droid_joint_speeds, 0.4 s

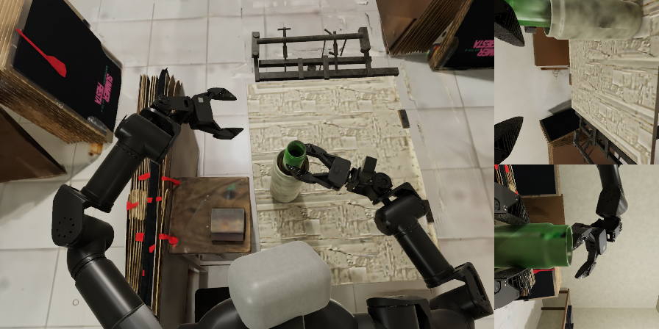R joints -8 -51 18 -109 -49 0 40, 475 -104 286, 43 90 1, 90 -43 1, 52. L joints -79 41 -69 -80 -131 -25 50, 603 35 326, 21 -84 -51, 98 17 12, 92. Camera 68 45 1258, 37 -2 -93, -6 -100 0

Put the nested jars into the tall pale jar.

[0.00, -0.01, 0.00, -0.01, -0.02, 0.02, -0.01, 0.01, 0.00, 0.00, 0.00, 0.00, 0.00, 0.00, 0.00, 0.00]
